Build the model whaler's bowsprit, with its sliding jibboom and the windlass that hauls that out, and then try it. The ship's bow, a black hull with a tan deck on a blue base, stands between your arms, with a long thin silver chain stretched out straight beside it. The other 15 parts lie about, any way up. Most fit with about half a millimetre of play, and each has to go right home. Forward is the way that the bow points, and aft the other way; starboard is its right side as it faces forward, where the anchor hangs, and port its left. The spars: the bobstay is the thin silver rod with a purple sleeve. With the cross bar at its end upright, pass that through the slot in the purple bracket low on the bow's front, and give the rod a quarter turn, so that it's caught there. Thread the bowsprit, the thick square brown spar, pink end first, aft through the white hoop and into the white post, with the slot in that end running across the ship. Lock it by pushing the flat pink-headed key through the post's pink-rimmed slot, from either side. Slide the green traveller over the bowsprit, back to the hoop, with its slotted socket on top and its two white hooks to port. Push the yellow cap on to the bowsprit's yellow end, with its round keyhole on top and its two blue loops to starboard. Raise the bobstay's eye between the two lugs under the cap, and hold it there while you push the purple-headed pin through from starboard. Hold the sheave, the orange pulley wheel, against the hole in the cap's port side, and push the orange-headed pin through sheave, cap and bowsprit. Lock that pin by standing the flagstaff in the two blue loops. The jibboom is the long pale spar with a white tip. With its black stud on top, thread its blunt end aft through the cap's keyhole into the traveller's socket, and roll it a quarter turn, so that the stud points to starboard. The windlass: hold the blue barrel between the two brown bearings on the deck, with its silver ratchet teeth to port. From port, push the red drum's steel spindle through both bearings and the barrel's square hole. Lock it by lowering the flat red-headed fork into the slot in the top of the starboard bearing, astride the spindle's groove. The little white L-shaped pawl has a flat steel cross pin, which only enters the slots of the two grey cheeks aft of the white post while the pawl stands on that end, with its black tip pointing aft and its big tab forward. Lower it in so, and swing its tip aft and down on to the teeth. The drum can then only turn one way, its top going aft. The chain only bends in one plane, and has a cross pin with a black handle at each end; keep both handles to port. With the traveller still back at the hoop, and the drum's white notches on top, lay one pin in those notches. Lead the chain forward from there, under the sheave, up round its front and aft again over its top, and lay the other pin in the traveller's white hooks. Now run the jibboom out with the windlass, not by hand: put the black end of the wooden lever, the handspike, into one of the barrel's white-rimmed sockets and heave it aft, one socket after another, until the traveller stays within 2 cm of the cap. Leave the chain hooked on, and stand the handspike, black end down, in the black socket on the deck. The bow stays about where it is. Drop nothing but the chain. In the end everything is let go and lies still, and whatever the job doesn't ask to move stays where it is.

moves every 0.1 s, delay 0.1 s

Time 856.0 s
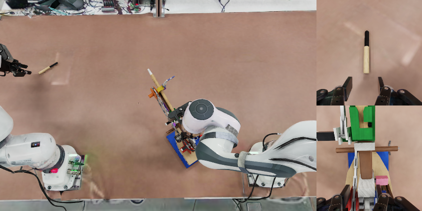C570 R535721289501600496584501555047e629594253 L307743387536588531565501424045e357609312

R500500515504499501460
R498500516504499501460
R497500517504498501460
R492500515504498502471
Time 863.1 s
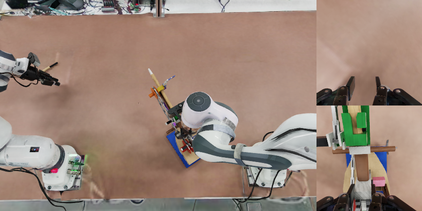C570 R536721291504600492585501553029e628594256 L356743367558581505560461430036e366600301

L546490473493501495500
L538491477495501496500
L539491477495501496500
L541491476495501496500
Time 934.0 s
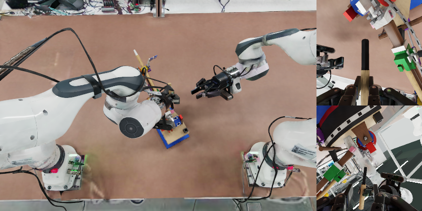C570 R542704335413500451543450425037e645605319 L515694333536571560407533518015e398594256

L500504494505498498490
L500504496507498498490
L500504497507498498490
L501504498507498498490
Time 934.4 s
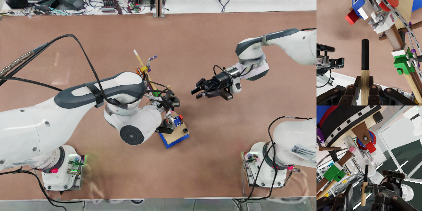C570 R542704335413500451543450425037e645605319 L515695330536568564407534516015e400595251

L501504498507498498490
L502504498506498498490
L502504498506499498490
L502505498506499498490
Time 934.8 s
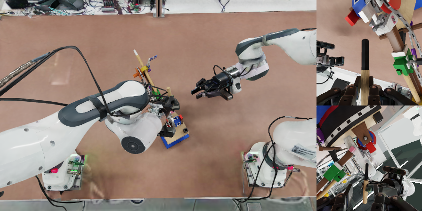C570 R542704335413500451543450425037e645605319 L514695329535564569407535515015e402598242

L502505498506499498490
L502505498506499499490
L502505498506499499490
L503507498504499499490
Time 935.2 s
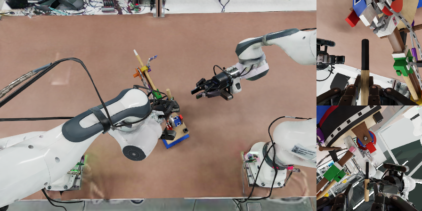C570 R542704335413500451543450425037e645605319 L514696327534559573408536514015e404601236

L503510499
L504511499
L504512499
L505512498
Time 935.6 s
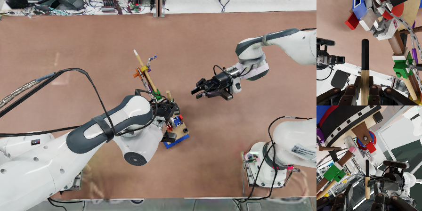C570 R542704335413500451543450425037e645605319 L515697326534556575408536514015e406603232

L505512498
L506512497
L507511497
L507511496
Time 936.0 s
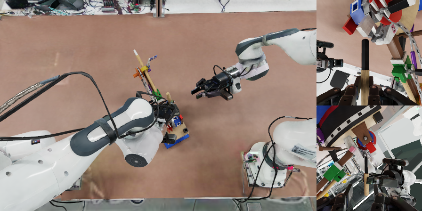C570 R542704335413500451543450425037e645605319 L515700325533557576408536514015e407604231

L507510496
L507510496
L508509496
L508510496
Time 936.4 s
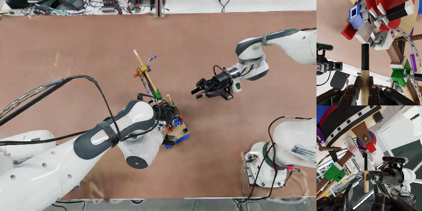C570 R542704335413500451543450425037e645605319 L515702324533556576408536514015e408606230

L508510496
L508509496
L508509496
L508507497
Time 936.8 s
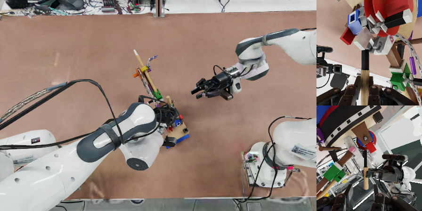C570 R542704335413500451543450425037e645605319 L515704323533556576407535514015e409607229

L508505498
L508504499
L508503499
L507502499
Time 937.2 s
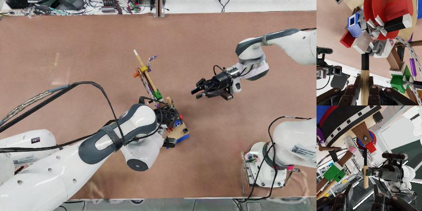C570 R542704335413500451543450425037e645605319 L515705322533556576408535514015e410607228

L505501500
L503500499
hold
hold
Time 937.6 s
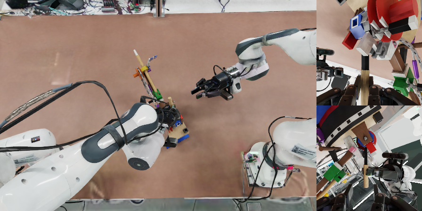C570 R542704335413500451543450425037e645605319 L517706323534557575408536515015e411608228

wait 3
L500501499
L500502498
L501504497
L501504497
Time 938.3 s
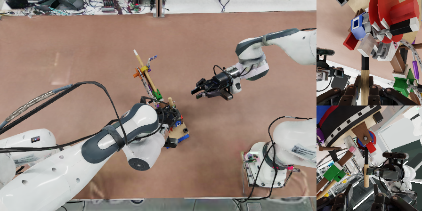C570 R542704335413500451543450425037e645605319 L517706322534557575408536515015e412608228

L501505498
L502505498
L502506497
L503507497500501500490
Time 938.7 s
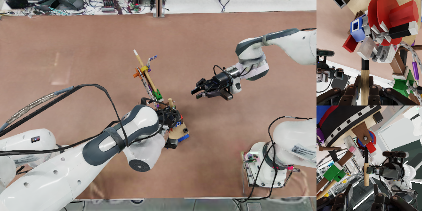C570 R542704335413500451543450425037e645605319 L517707322534556575408536515015e412609227

L503507496
L503507496
L502506496
L502506497
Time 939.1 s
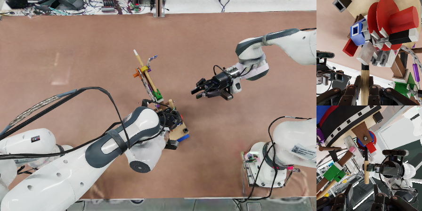C570 R542704335413500451543450425037e645605319 L518708321534556575408535516015e413610226

L502505498
L502504498
L501503498
L501503498
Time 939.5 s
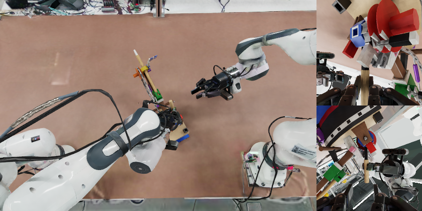C570 R542704335413500451543450425037e645605319 L518709321534556576408535516015e414611225

L501503498
L501503498
L501503498
L501503498
L501503497
L501503497
L501503497
L501503497
L501503497
L501503497500500500522
L501503497500500500522
L500503497500500500522
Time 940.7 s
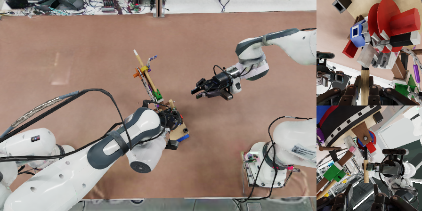C570 R542704335413500451543450425037e645605319 L518709321534556575408536516019e414611226

L500500499500500500513
L499495504
L499493506
L499494505
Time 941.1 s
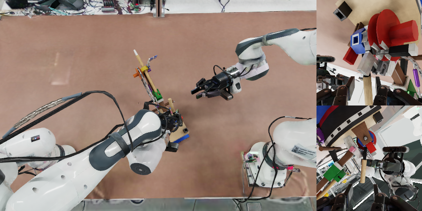C570 R542704335413500451543450425037e645605319 L519711319535557574408536516037e414611226

L499494504
L499496502
L499497501
hold
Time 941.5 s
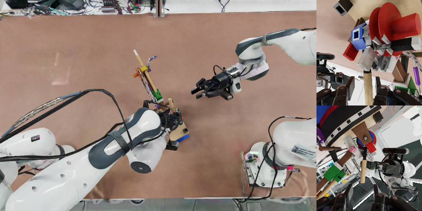C570 R542704335413500451543450425037e645605319 L519710320535556575408536515037e414611226

hold
L499500498
L499500498
hold
hold
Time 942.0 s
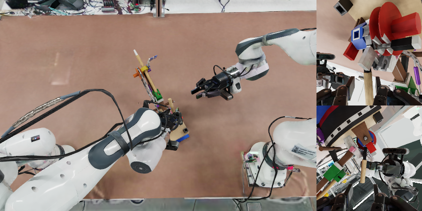C570 R542704335413500451543450425037e645605319 L519710320535556575408536515037e414611226

hold
L498500501
L498501501
L498501501
L498501500
L498501500
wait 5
R491498493497501497500 L497495494
R483495486495501495500 L494490488
